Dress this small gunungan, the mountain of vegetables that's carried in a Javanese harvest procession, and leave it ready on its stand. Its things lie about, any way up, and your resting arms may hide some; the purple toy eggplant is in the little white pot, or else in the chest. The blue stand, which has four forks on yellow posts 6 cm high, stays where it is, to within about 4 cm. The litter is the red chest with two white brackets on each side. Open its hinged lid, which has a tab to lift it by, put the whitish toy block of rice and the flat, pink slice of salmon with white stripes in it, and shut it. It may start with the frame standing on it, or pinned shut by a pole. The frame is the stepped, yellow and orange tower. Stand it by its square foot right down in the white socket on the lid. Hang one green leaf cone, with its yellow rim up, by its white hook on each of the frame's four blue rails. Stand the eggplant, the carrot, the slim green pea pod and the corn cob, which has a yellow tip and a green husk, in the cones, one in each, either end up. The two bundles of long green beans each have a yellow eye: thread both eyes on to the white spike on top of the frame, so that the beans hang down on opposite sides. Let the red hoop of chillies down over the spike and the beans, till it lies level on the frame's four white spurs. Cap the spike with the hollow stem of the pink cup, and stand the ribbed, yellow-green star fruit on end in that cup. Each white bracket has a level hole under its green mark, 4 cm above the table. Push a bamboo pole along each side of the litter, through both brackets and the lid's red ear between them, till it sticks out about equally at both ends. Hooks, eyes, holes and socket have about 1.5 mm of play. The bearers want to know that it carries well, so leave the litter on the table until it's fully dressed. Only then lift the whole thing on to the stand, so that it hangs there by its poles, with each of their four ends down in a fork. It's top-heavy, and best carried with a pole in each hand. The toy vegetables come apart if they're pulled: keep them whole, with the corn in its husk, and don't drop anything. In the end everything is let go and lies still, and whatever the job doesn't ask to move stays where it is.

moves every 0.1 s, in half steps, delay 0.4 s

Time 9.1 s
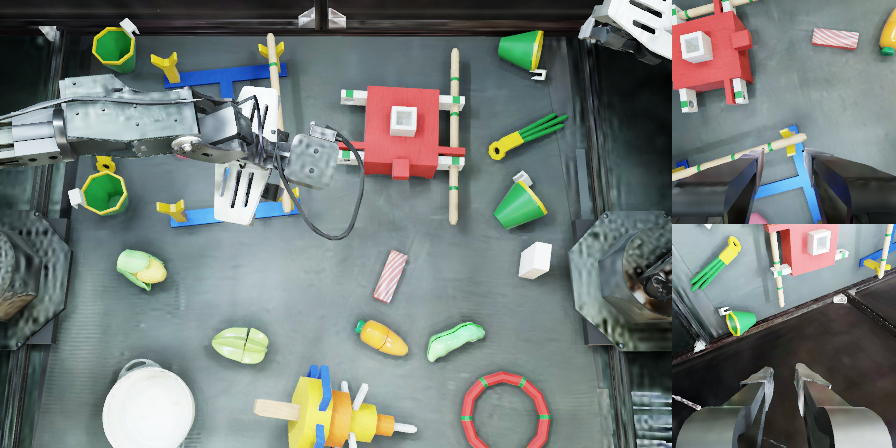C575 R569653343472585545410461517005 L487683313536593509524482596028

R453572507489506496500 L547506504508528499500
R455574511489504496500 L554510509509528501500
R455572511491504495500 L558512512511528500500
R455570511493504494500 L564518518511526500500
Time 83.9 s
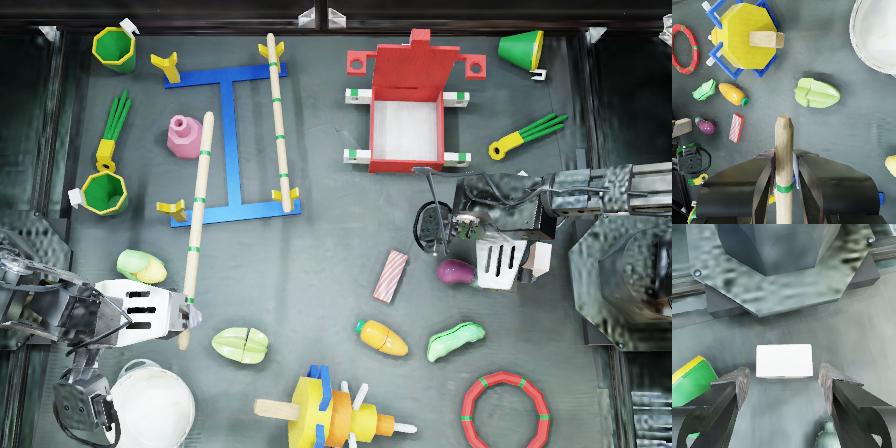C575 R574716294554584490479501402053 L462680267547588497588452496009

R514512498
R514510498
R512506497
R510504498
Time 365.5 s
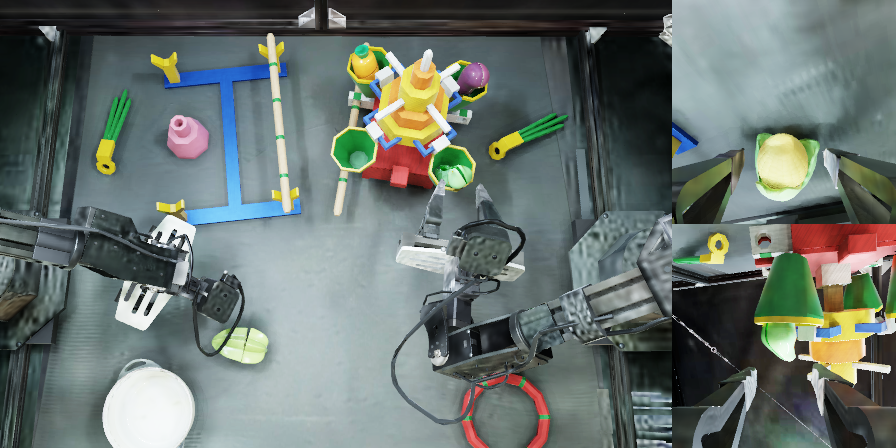C575 R543689313512517598402489514042 L433725289468594513538500593060

L500500500500500500460
L500500500500502500460
hold
hold
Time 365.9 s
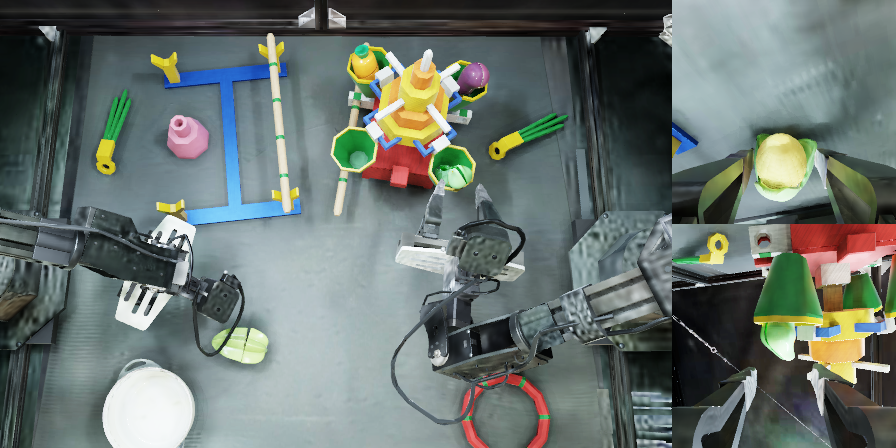C575 R542689313512517598402489514042 L433725289468594513538500593045

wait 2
L500480500
L500460500
L503444501
L511438500
L514454498
L514474498499500494490
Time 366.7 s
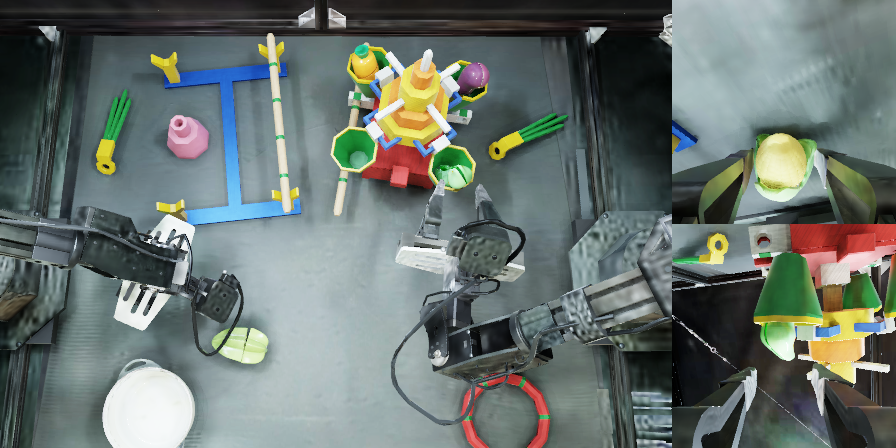C575 R542689313512517598402489514042 L432723290466593513538501593045

L514486498
L514490498
L514490498
L514490498
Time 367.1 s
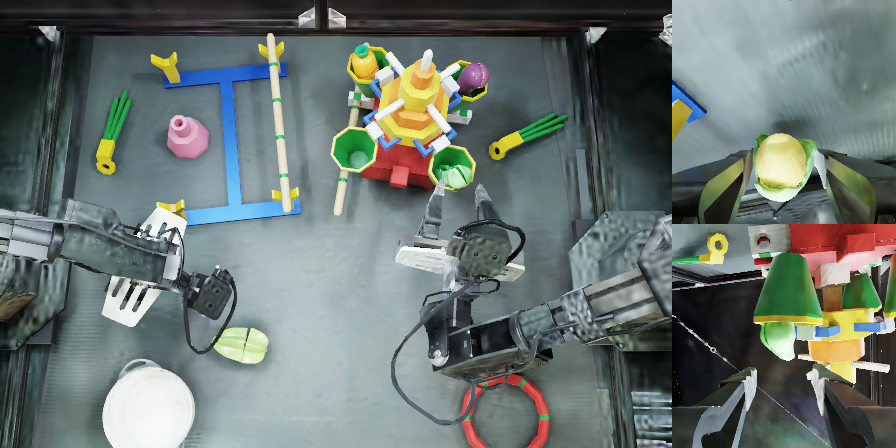C575 R542689313512517598402489514042 L431717290466593513538501593045

L514490498
L514490498
L514492498
L514492498
L512494497
L510494498
L510494498
L510494498
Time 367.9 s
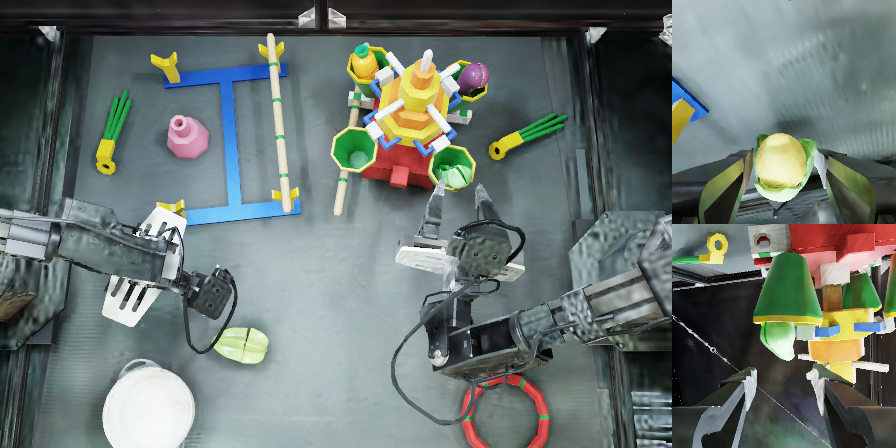C575 R542689313512517598402489514042 L432716290467593513538500593045

L510494498
L507494497
L504496498
hold
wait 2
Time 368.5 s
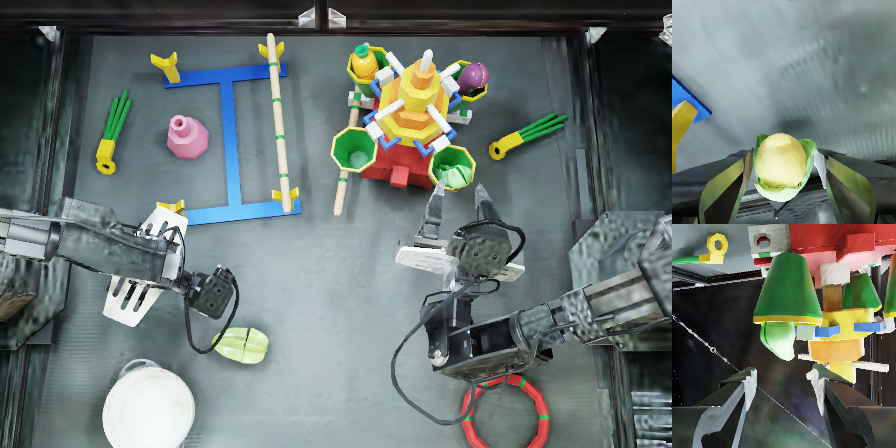C575 R542689313512517598402489514042 L433716290468594513538500593045

R507488495486502508495 L519500503506494489490
R512474493472506516495 L538498508515486478490
R517468493461508521500 L556494509517482469490
R517468495459508522500 L562492508518482466490
R519474498459508520500 L569486509517482464490
R519480503459508520500 L574482510515482463490
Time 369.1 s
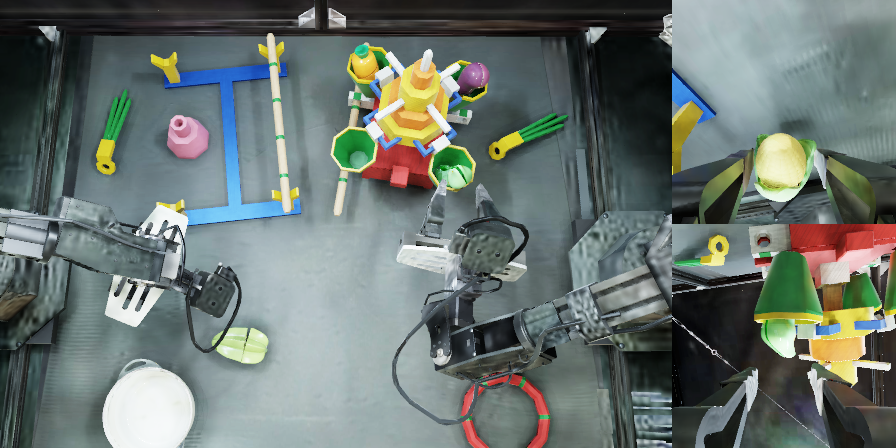C575 R543687312512524596402486515037 L435715290472595515533495594045

R517488508458510518500 L579476512515482463490
R516492513458512518500 L584472512514482461490
R514498518460514517500 L584468514513484464490
R511504521463514516500 L584468514511486465490
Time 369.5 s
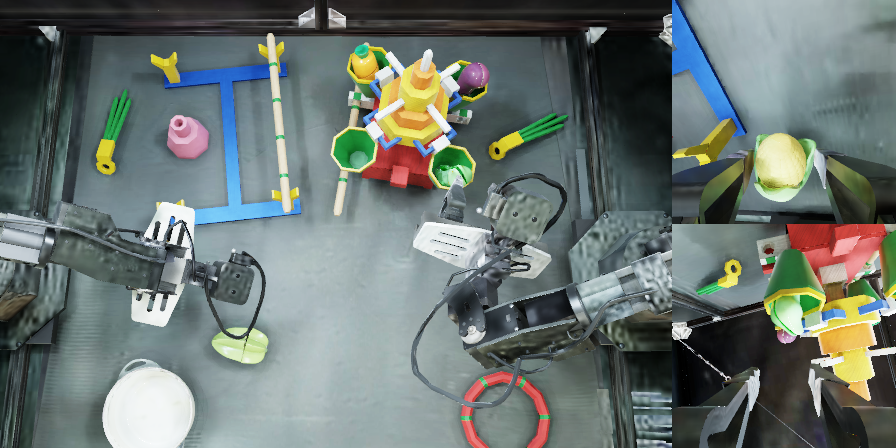C575 R546682311510549587405479523037 L446714292489597523518479596045

R507506517474510511500 L563476510507490475490
R509508520474512511500 L561476511508490477490
R511510526472514512500 L568470517509486475490
R510510528476514510500 L561472515508488477490
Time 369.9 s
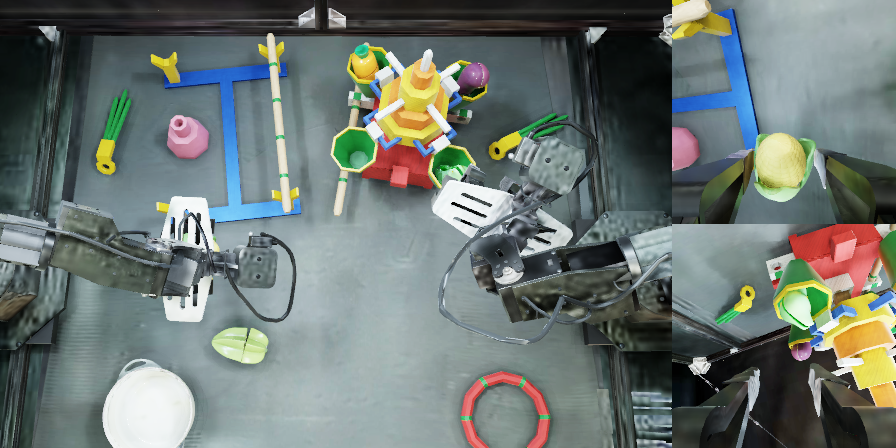C575 R550681314510569571410476536037 L460708295508595530500470595045

R513510531477516512500 L563470519507488475490
R514514533475516513500 L568466521508486473490
R514512533477516512500 L563466521507488475490
R524514535477518512500 L563464525507488475490
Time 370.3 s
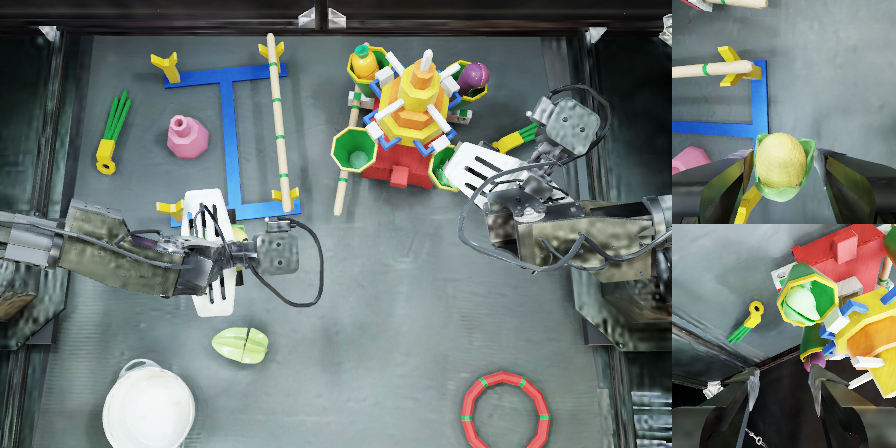C575 R552681318510580559415476546037 L471703297519592535488467594045

R531516537476520515500 L566458533508484473490
R529516533480518513500 L556462530508486477490
R538518532478518514500 L555460533507484475490
R547520528475518517500 L559456536507482471490
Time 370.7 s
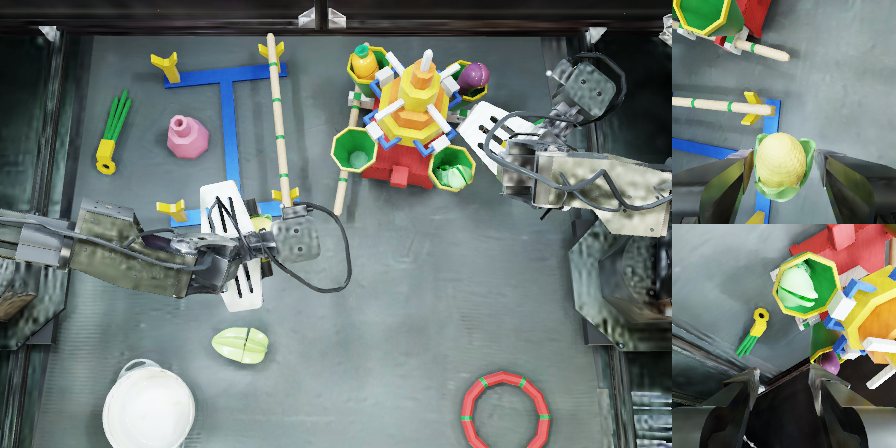C575 R555682324508588547421477557037 L481697300529587540476467591045

R541518524478516516500 L548464531508486477490
R541530515474514516500 L547462534509486475490
R542544506467508519500 L553454536508482468490
R533564512461512521500 L552450541510480463490
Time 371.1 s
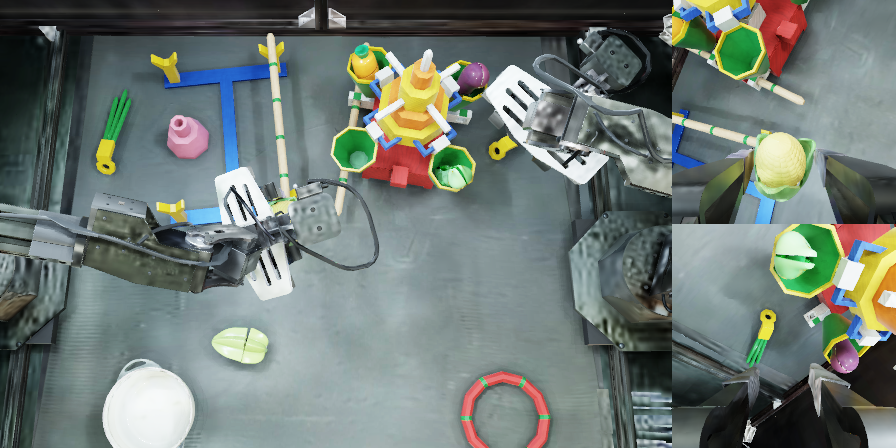C575 R561683330503594534430477568037 L490690304538580546461469587045

R520578517459514520500 L546450541510480463490
R505558511471510513500 L530468529508488477490
R500562515474512511500 L519476524507490480490
R496570521472512512500 L517480523507488475490
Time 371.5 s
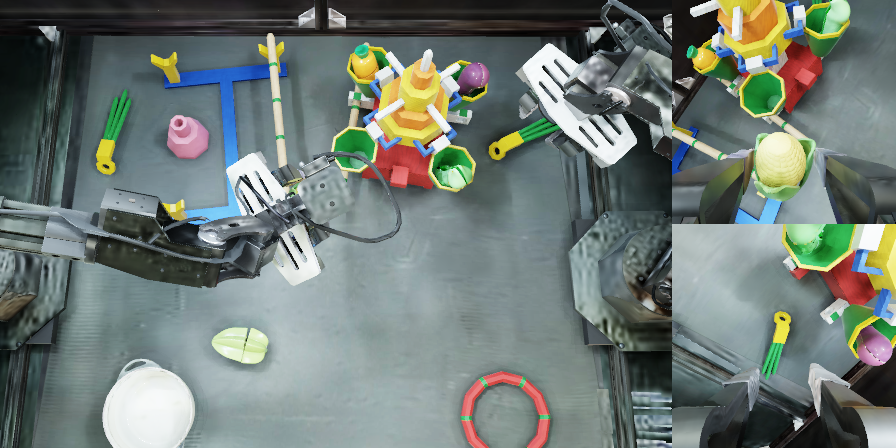C575 R568687332495598520435481574037 L497684309544573552449473581045

R499570524472514512500 L513484520507488475490
R506572528475520513500 L507496521506490478490
R507576532475522513500 L501506522506490478490
R509574531477522512500 L501508522507490480490
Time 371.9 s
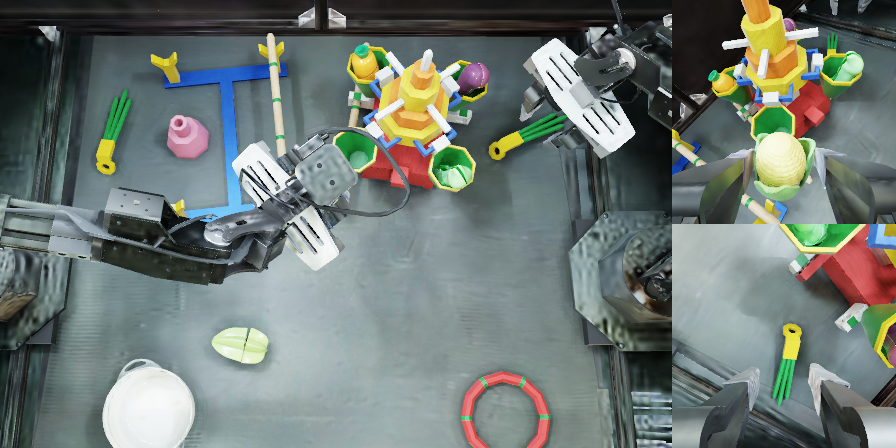C575 R570697335487599504441489580037 L502679313550563559437480575044

R505548517484516509500 L502514534507488475490
R502526506491508504500 L505520541508486473490
R499514498494504502500 L502524536508490483490
R498510496 L504520535509494490490
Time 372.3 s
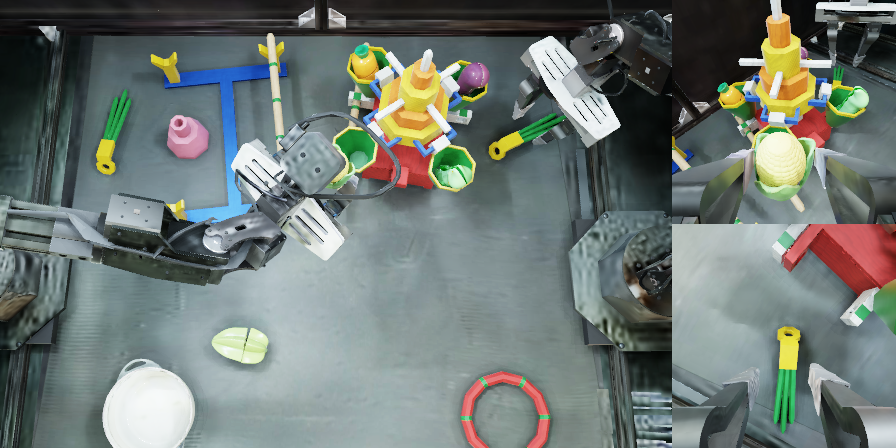C575 R571710341479597490451498587037 L504677316555552565427492568044

R499510498 L507516532507496491490
R501510497 L505516533506496493490
R501510497 L504514529507496495490
R501510497 L501514523505496496490
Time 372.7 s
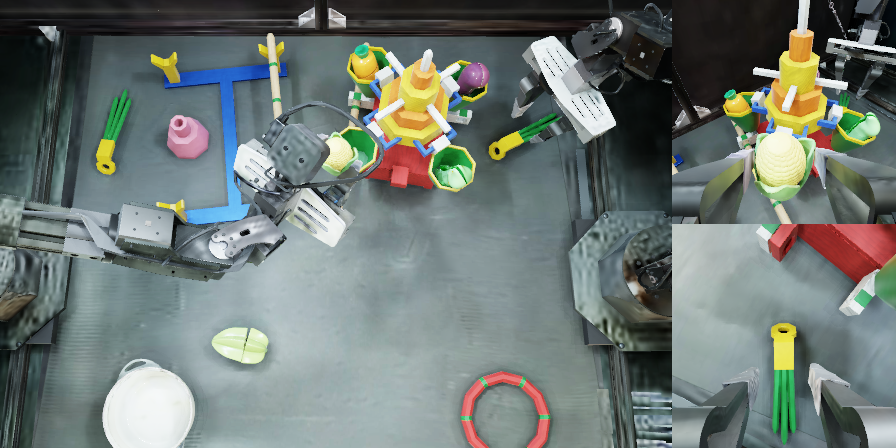C575 R571712342477597489453499588037 L505678321557542570422502562044

R501510497 L502516519506496498490
R501510497 L499514518504496498490
R501510497 L499512518504498498490
R501508497 L500510520504498498490
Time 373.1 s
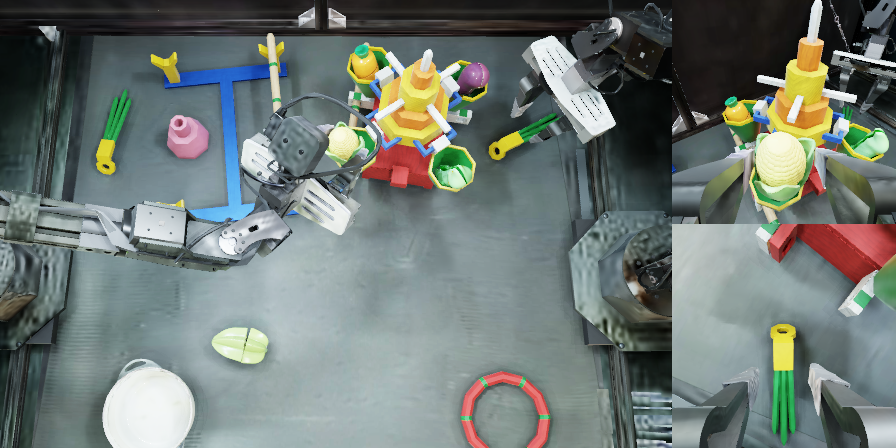C575 R571712342477597489453499588037 L507679325558537572421506561044

R501508497 L500510520504498498490
R501508497 L497510514
R501508497 L497508508
R501506497 L496510506
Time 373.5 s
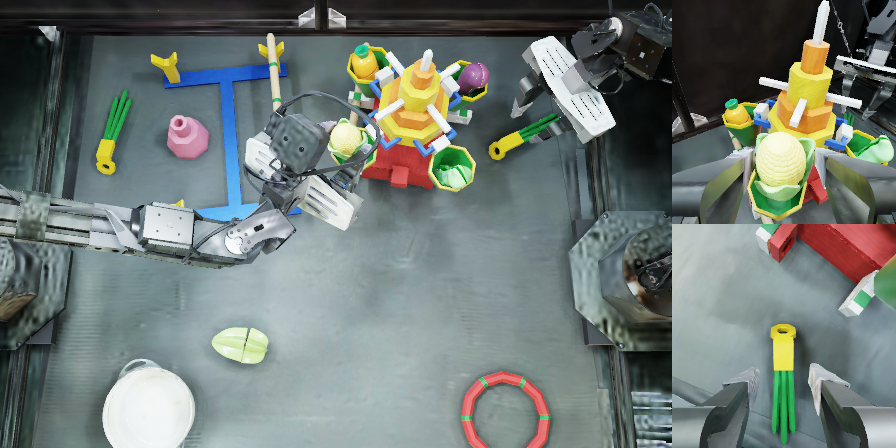C575 R571712342477597488453500588037 L508680327558535574420508559044

R501506497 L496510506
R501506497 L496506506
R501506497 L494508507
R501506497 L494508507
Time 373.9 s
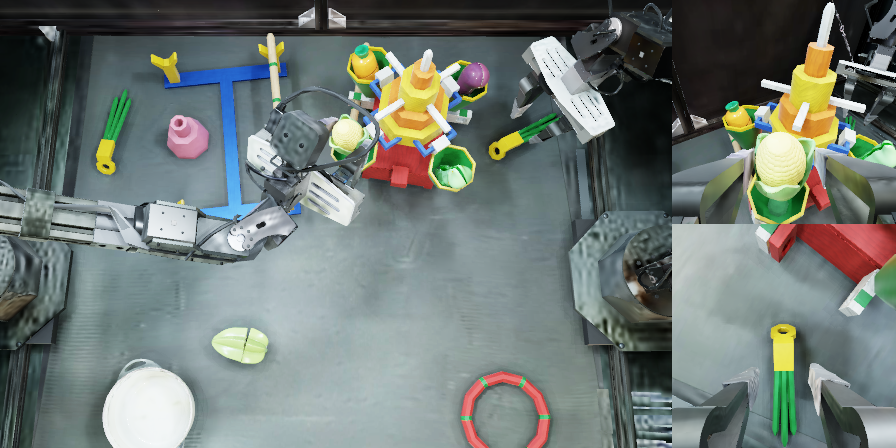C575 R571713342477597488453500589037 L508680328558534574420509559044

R501506497 L496506506
R502504499 L496508506
L494508507
L494508507
L496508506
L494508507
L497512508504500505490
L497516508504498509490
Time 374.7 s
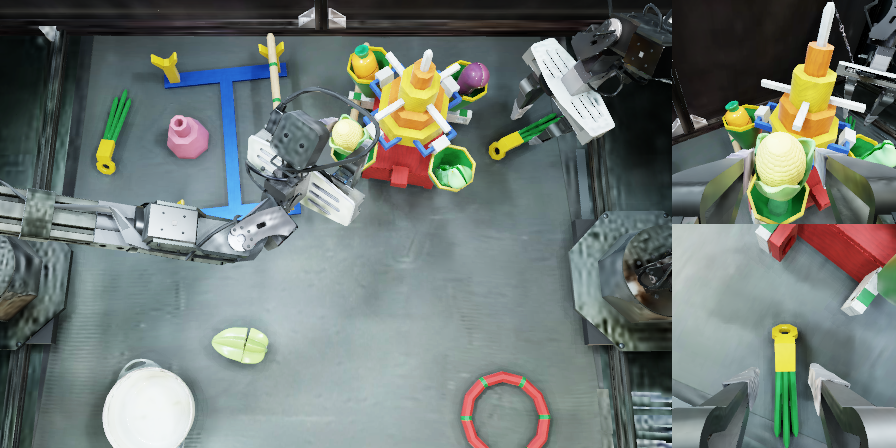C575 R571713342477596487454501589037 L508681328558534574420509559044

L498530510503498512490
L501532508503500512490
L506534508504500509490
L508532509503500507490
L507526510
L505516511
L504514509
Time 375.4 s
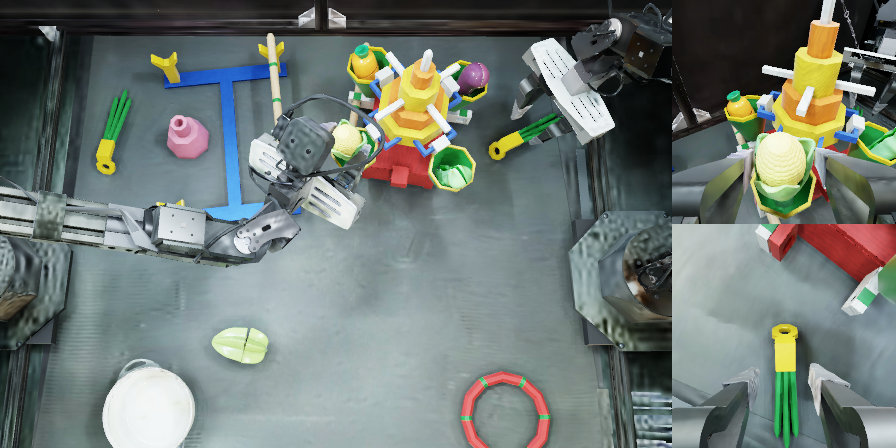C575 R571713342477596487454501589037 L508687328555537574419504559044

L506512508
L506514508
L504514509
L504508509
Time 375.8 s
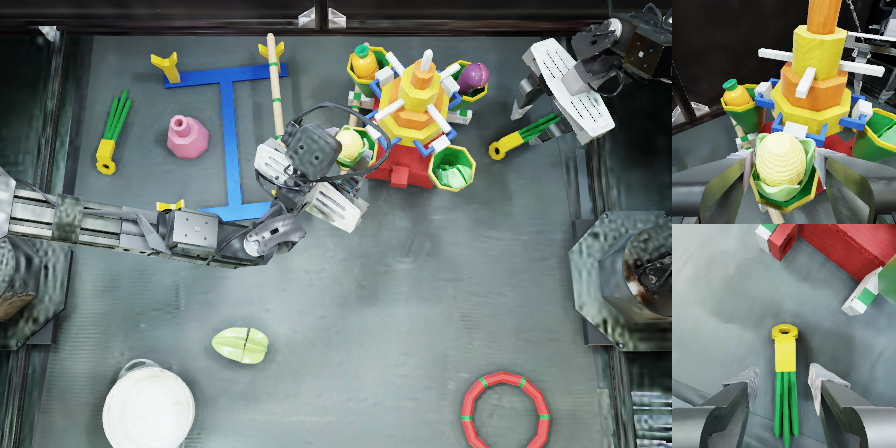C575 R571713342477596487454501589037 L509691329555538574419502559044

L501508508
L501506508
L501504508
L501502506
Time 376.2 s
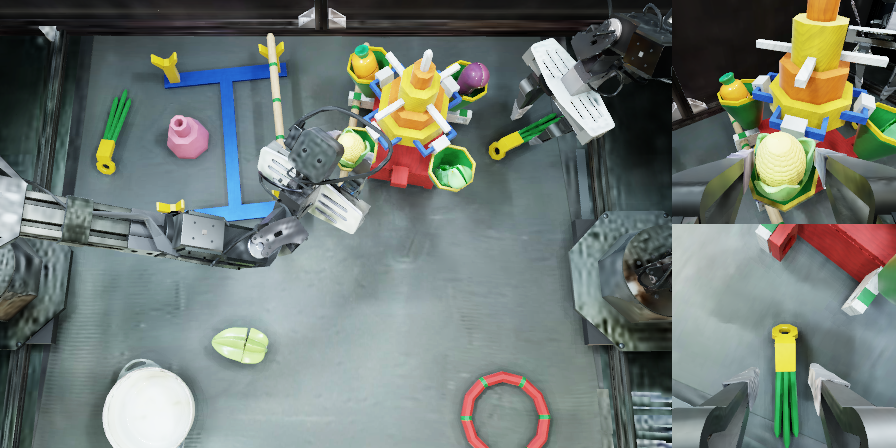C575 R571713342477596487454501589037 L509693329555538574419502559044

L501500506
L501500506
L499500507
L499498507
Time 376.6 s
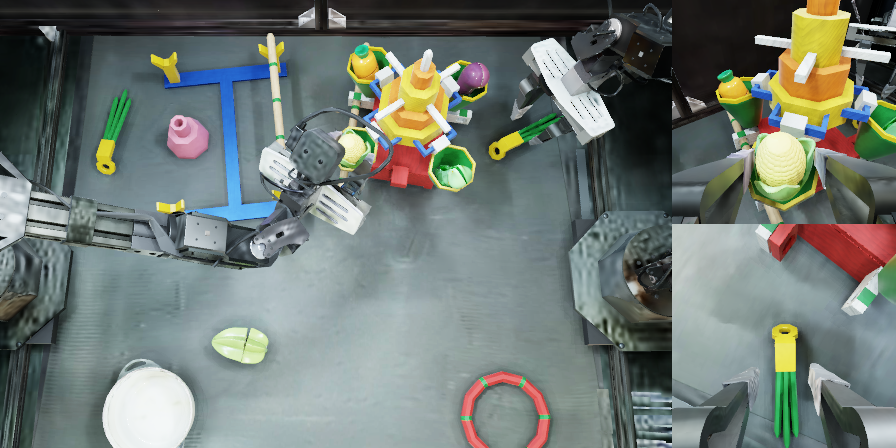C575 R571713342477596487454501589037 L510694329555538574419502559044

L501500506
L501500506
L501500506
L499498507
L500498504
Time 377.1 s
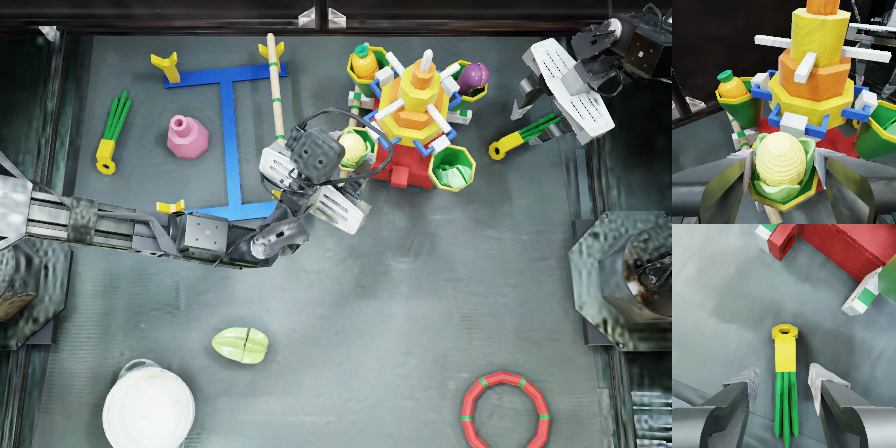C575 R571713342477596487454501589037 L510694329555538575419501559044

L500498504
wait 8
R498508496 L500500500500500500514
R497514497 L498500501501500502511
R493528494 L500500500500500500508
R490540491
R488546488 L498498496
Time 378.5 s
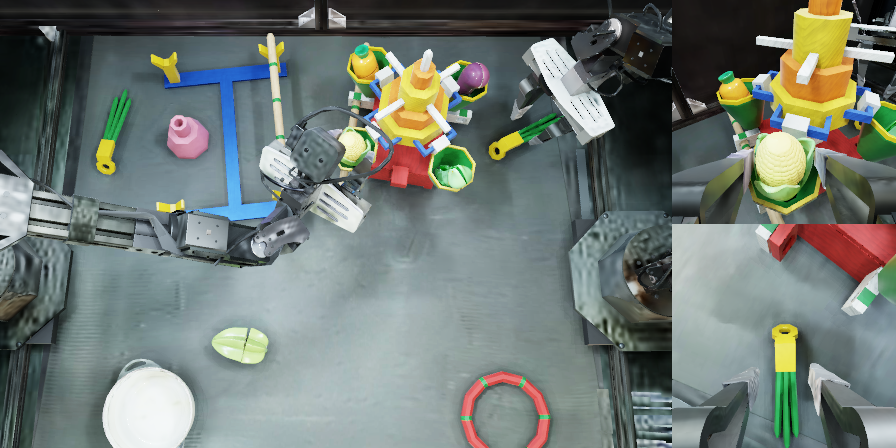C575 R571713342477596487454500589037 L510694330555538575419501559045

R488548488 L497494493
R491536489 L490486482
R494524492 L483478475
R497514493 L484480474
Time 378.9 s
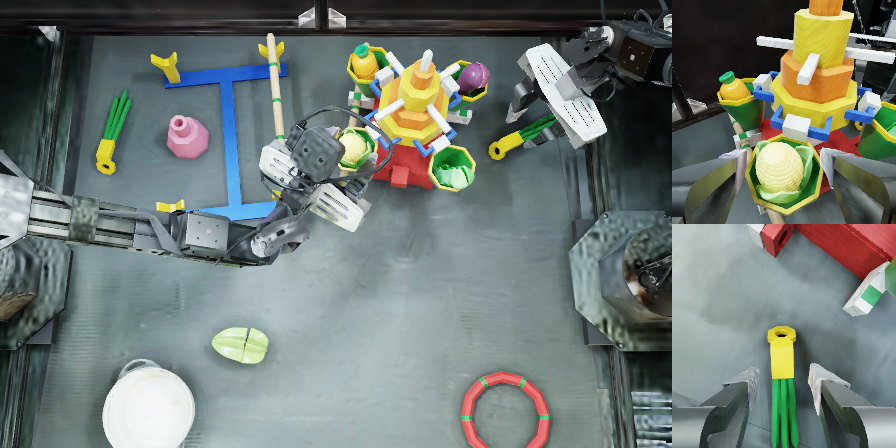C575 R570719342476596488455500589037 L510694330555537575419501559054

R499506492 L485482470
R499504494 L483486470
R499504494 L484484472
R499502494 L486486473
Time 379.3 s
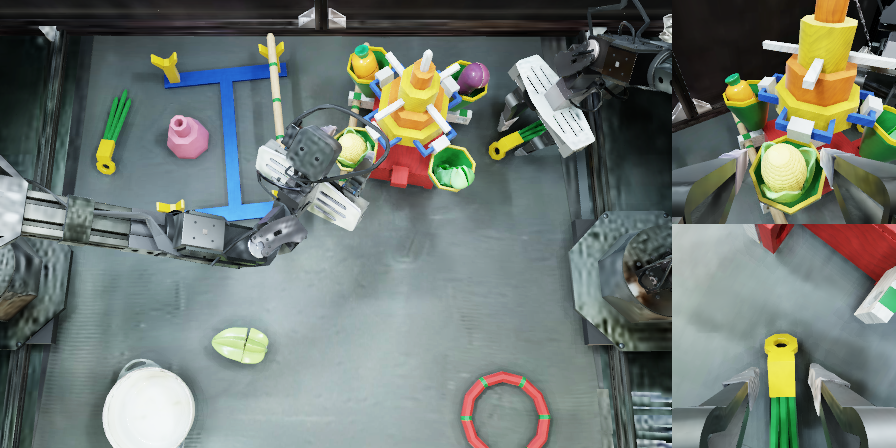C575 R569724342476596488455500589037 L508692329554537576418502557054

R499502494 L485490476
R499502494 L489494481
R499502494 L489494481
R499502494 L489492481
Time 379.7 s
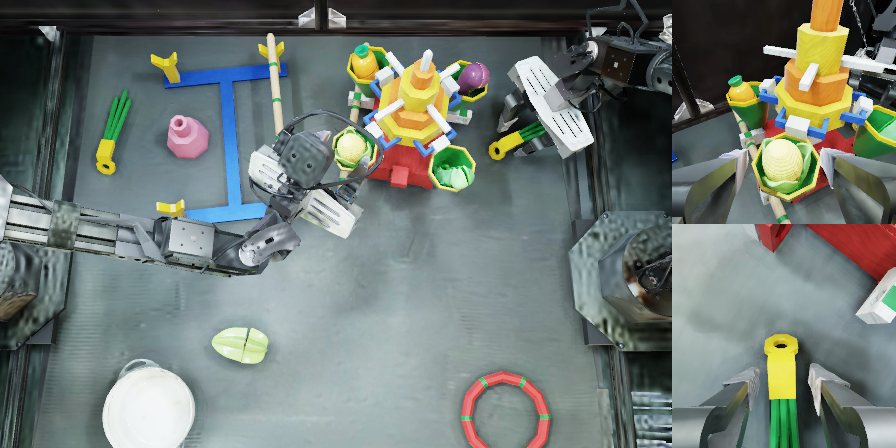C575 R569724342476596488455500589037 L506690326554537576418502557054

R499502494 L489492479
R499500494 L489492479
R500500496 L490494482
L492498486
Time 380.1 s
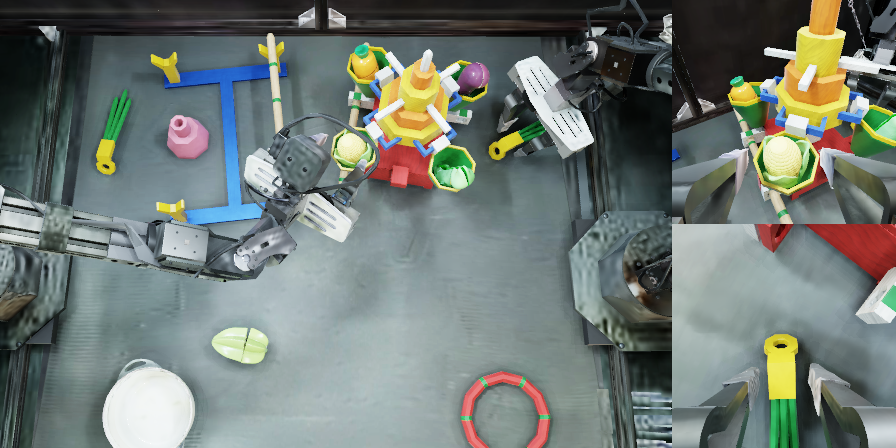C575 R569724341477596488455500589037 L505689325554537576418502557054

L494500485
L494500485
L496498485
L496498486
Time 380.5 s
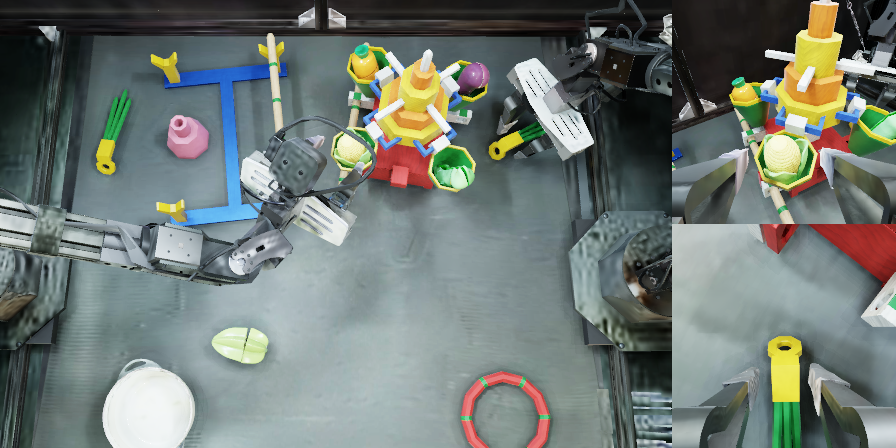C575 R569724341477596487454501589037 L505688324554537576418502557054

L496498486
L496498486
L496498486
L495500489
L498500494
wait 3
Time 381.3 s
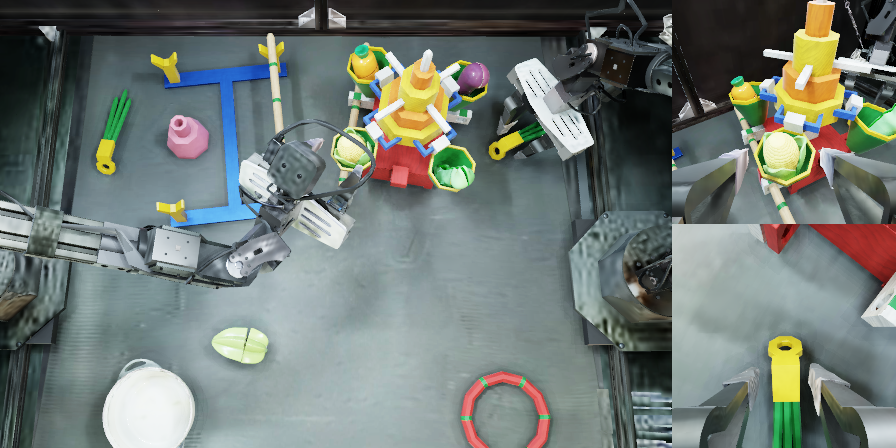C575 R569724341477596487454501589037 L504688323554537575419502558054

R498500501502500499463
R500502500502500499463
R500502500500500500478
R502502499499502498481
R500502500499500498481
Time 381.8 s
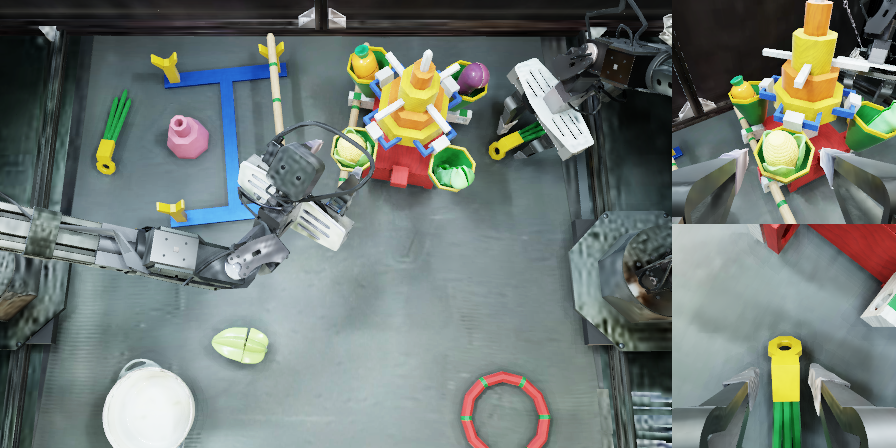C575 R569724341477596488454500589030 L504688322555537575419502558054

R501502502500500500481
R502502499
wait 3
R501480502
R501460502
R501446502
R499440507
R498460510
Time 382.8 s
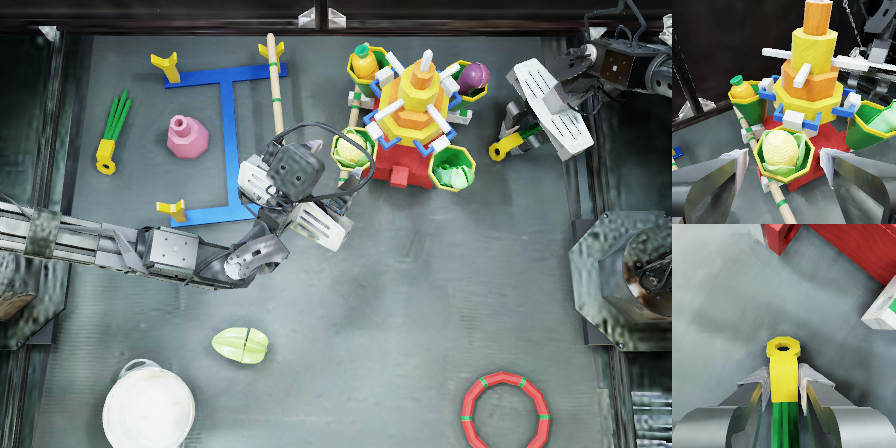C575 R569723340477597488453500588020 L504688322555538575419501558054

R497478512
R498490512
R498494510
R498492512
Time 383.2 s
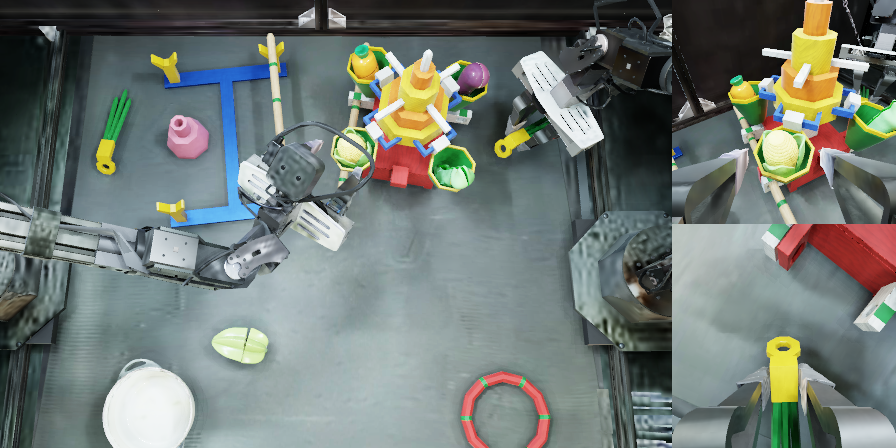C575 R569716339477596487453501588020 L504688322555537575419501558054

R498492512
R498494512
R498494512
R498494512
R498494512
R498494512
R498496510
R499496507
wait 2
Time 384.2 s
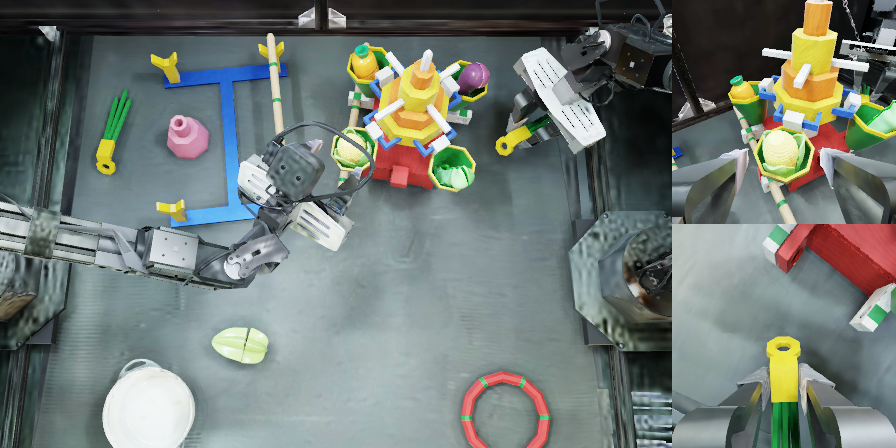C575 R569715340477596487453501588020 L504688322555537575419501558054

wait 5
R488474492499506509490 L482490503491496504482
R478448483500510520490 L462482508482492508482
R471428478502512525490 L451472512475488508490
R469426474501512528490 L448476520473488509500
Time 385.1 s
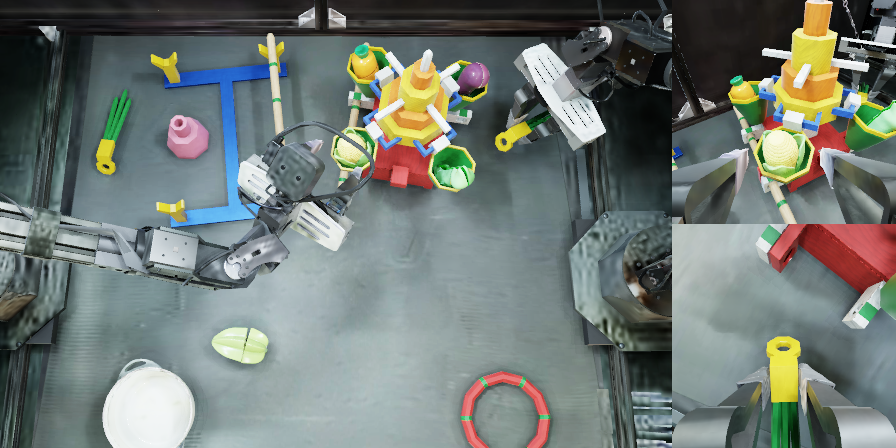C575 R569714341477597488453500589020 L504688322555537575419501558054

R471428467499510529490 L446482527472486510500
R473434468499510529490 L450482526471488508500
R471434469497510529490 L447486534469486509500
R468432472496510530490 L446486541469484509500
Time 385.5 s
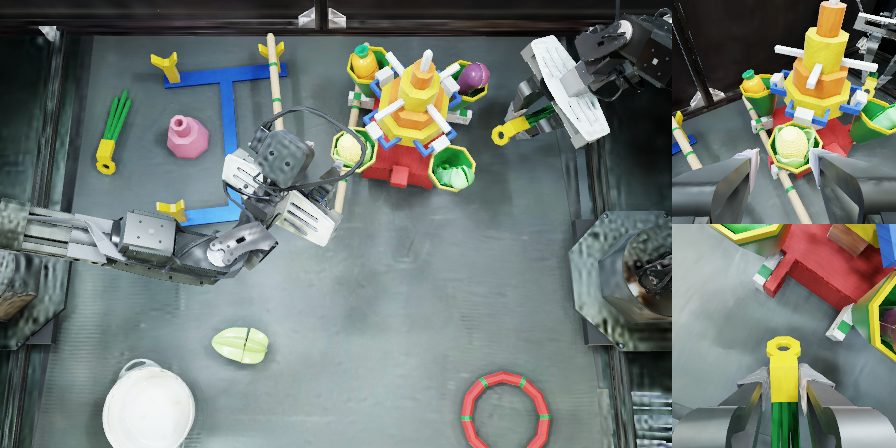C575 R565704339466593491459493591020 L498684322550547572417503556037

R470440476495508528490 L452486545473484507500
R468442481495510528490 L449492548475484508500
R467442488495512528490 L444496552475484508500
R467442490494510527490 L445496554475484508500
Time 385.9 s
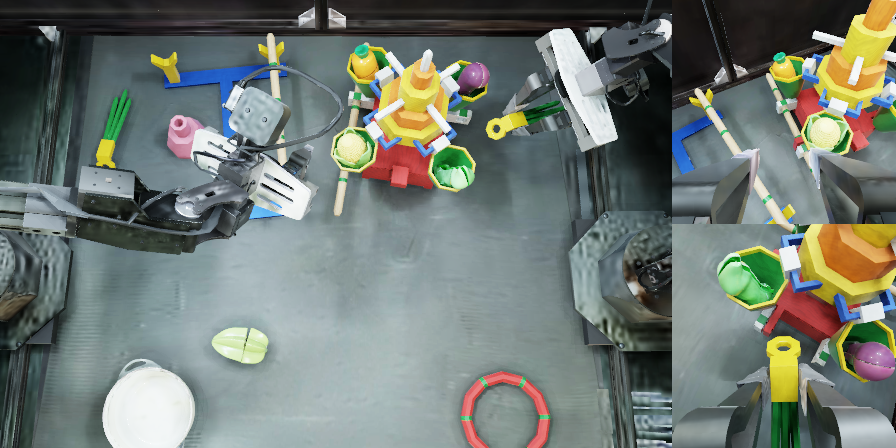C575 R559690335447585495468485594020 L487682327540565565413505549037

R468442496494512527490 L440500552475484508500
R466438506495512528490 L438504548475484508500
R465438509495514528490 L436506545475484508500
R463438509495514528490 L434512539473486507500
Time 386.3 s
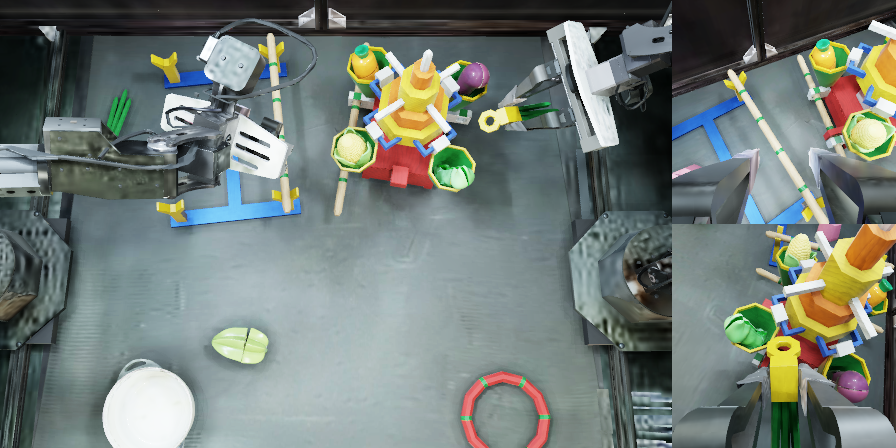C575 R554679332434575497477483596020 L476681334529576558409504541037

R460436508495514528490 L433516535473486507500
R460436508495512528490 L433522531473486507500
R458442503495512528490 L430530524473488509500
R457446501496510530490 L425540517472490510500
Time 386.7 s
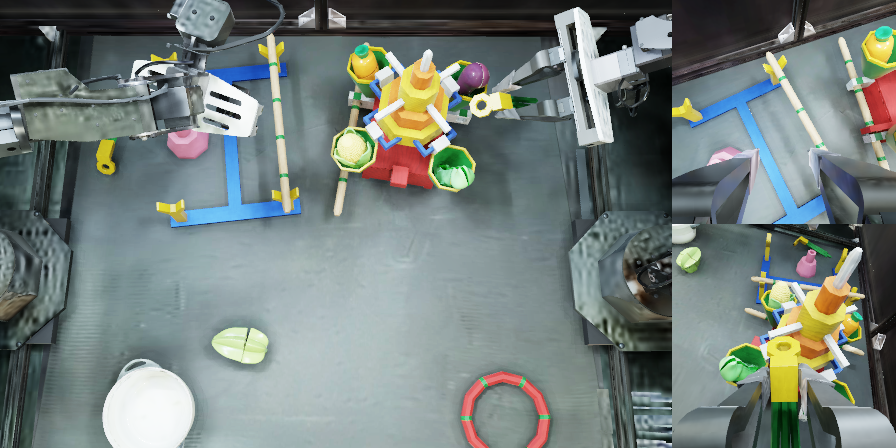C575 R548669333422563501488484598020 L464683341519586547406503534037

R456452499495510528490 L428542514472490510500
R459466505490512528490 L430546510471490508500
R460478508488512527490 L431550506469490509500
R464488511485512526490 L432552503472488510500
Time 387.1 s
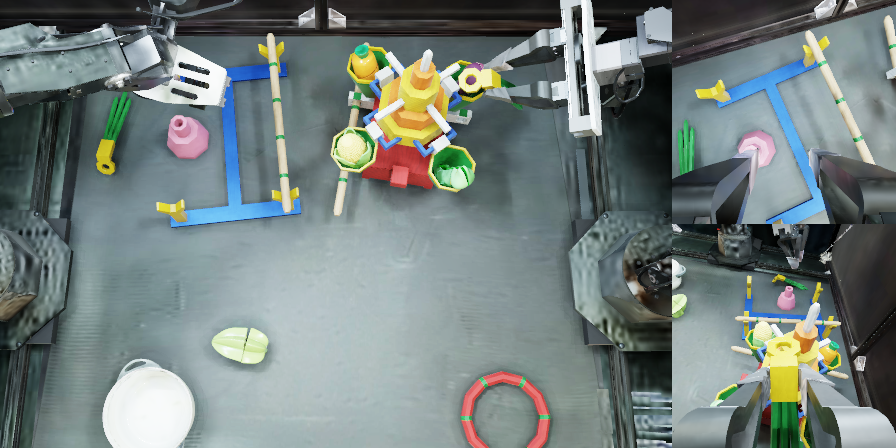C575 R542658335413550507499485599020 L452687345512593534404502528037

R467500519483514522490 L430558499470488511500
R467512525481516521490 L431562492467490510500
R470516526481516517490 L434562493467490510500
R480516515487510510490 L434560489467488510500
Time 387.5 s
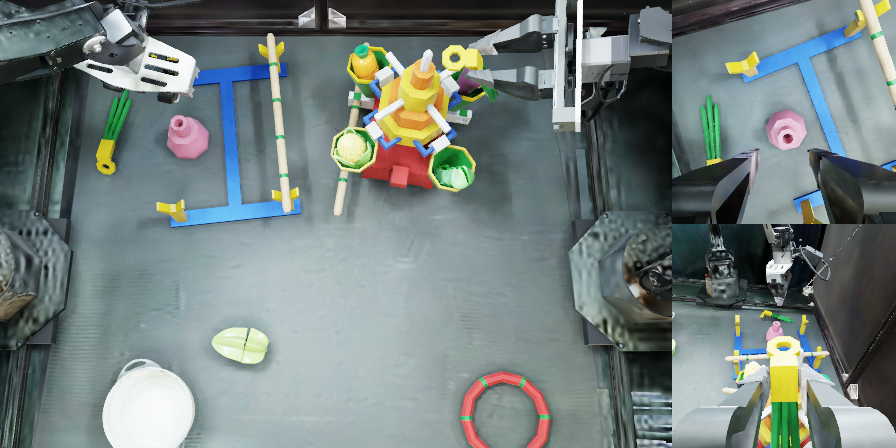C575 R536652337407535512509490599020 L440693346506598519403501523037

R488512503493502505490 L436558484468490507500
R494512496 L443552483470490506500
R496512495 L462540488478492505500
R496512495 L468534487482492503500
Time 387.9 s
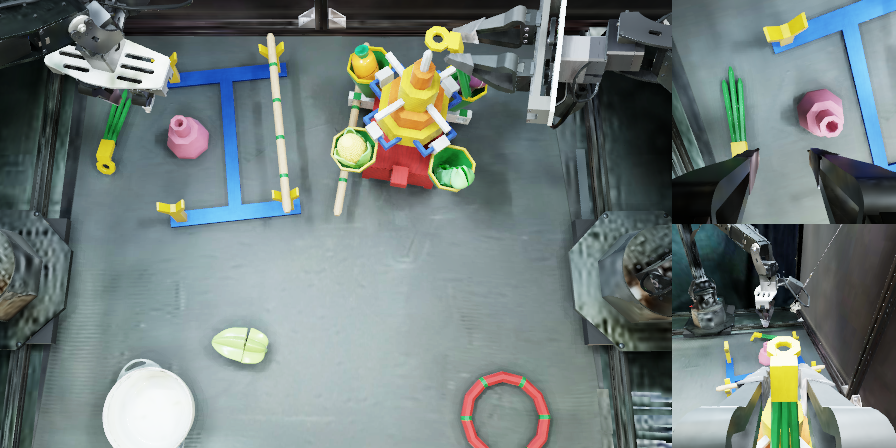C575 R532652341405527518518500598020 L429701344500600504402500520037

R496512495 L472532486481492502500
R496510495 L472530486481492502500
R496510495 L476526489483492501500
R496510495 L480524489487494501500
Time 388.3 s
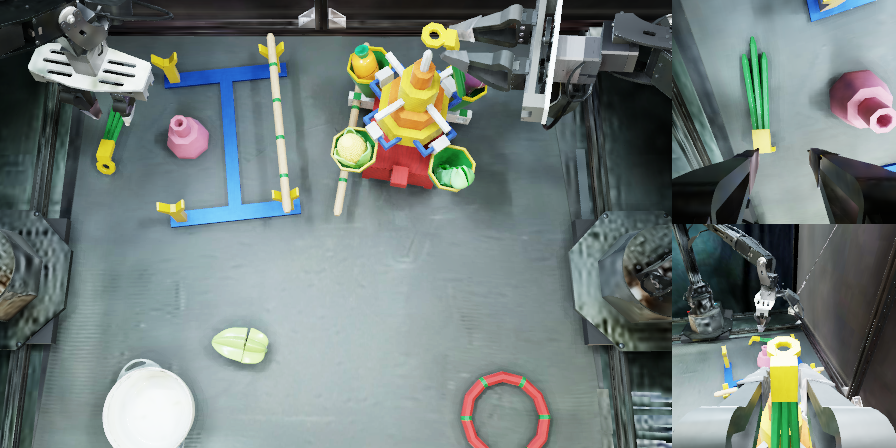C575 R532652342405525518519501598020 L421708342497599489401499517037

R496510495 L483522492489494500500
R496510495 L485520491490494502500
R496510495 L486518493490494502500
R498508494 L486518493489496500500
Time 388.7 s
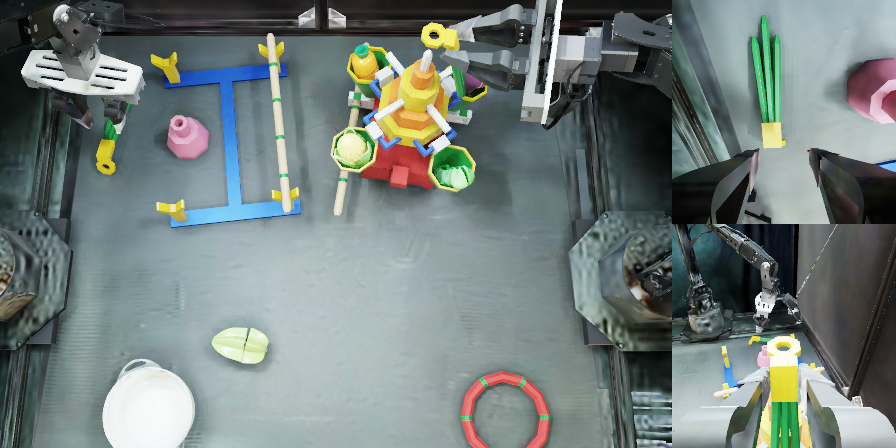C575 R532652342405525518519501598020 L417710340497598481401500515037

R498506496 L486520493489496500500
R499504498 L489518494492494501500
L491514495492494501500
L494512496494496501500
